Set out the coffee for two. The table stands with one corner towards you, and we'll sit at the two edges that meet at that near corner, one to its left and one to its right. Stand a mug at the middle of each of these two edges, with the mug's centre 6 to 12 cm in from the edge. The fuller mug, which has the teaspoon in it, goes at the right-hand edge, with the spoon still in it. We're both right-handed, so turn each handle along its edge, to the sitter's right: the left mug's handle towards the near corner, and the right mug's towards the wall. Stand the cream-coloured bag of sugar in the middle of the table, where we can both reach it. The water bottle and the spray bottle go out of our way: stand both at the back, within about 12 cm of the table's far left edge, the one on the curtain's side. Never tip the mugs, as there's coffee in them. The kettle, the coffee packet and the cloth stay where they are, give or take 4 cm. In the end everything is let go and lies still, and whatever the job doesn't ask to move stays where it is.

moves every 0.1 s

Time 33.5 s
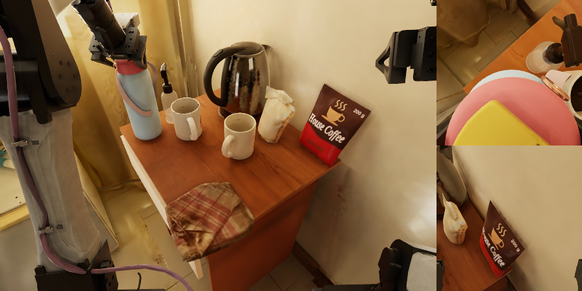C544 R575551349499552585600499502090 L442576402507589545599499488068

L495489506507499500490
L496491504506499500490
L496494503505499500490
L496495503504499500490
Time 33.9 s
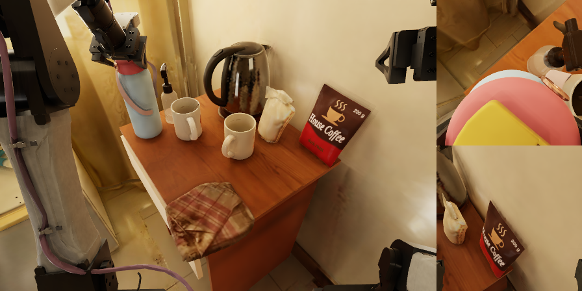C544 R575551349499552585600499502090 L442576402506588547599499488068

L496498502
L496500501501499500490
L496501500
L496501500
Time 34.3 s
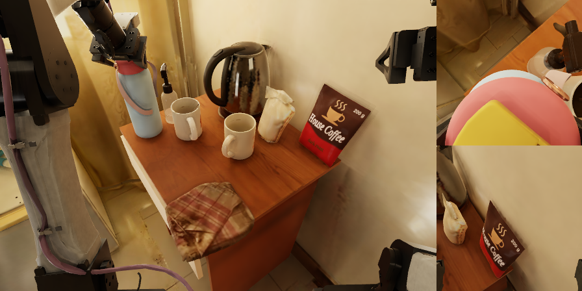C544 R575551349499552585600499502090 L442576403506587548599499488068

L496501500
L496501500
L496501500
L496501500
L496501500
L496501500
L496501500
L497501500
L498501499
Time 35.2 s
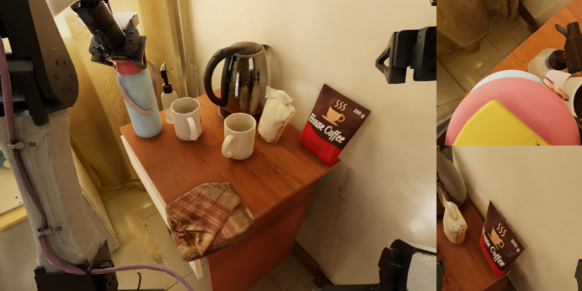C544 R575551349499552585600499502090 L441576403506587549599499489068

hold
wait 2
L499501499499500500522
L500501499499500500522
R496499504 L500501499499500500520
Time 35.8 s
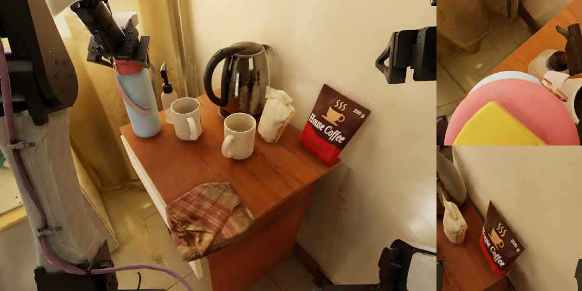C544 R575551349499552585600499502090 L441576403506587549599499489088

R491498508499500500500 L501501498
R481502516497500500500 L502490496500500500500
R474504523497501500500 L502480494
R481501520 L503479494501501500500
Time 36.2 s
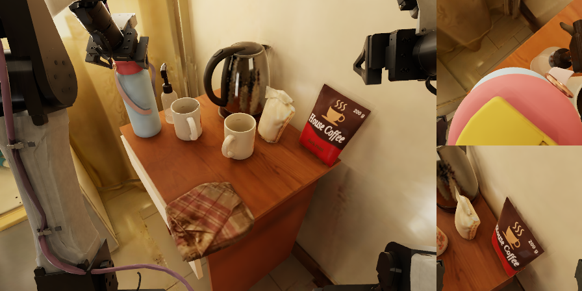C544 R566555353493558581600500508090 L440576403506587548599499490089

R483499521500505500500 L502473492
R482497522501506500500 L502472490
R473498526501505500500 L503467487
R481496521501505500500 L503468489
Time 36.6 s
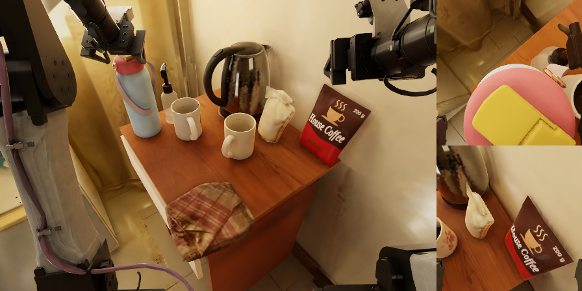C544 R557559359493563577600500509090 L439572401505587548600499490089

R482496521501507500500 L505467482
R479494521502507500500 L505465475502501500500
R469496524501506501500 L505459469
R477497520501506501500 L505461472503500500500
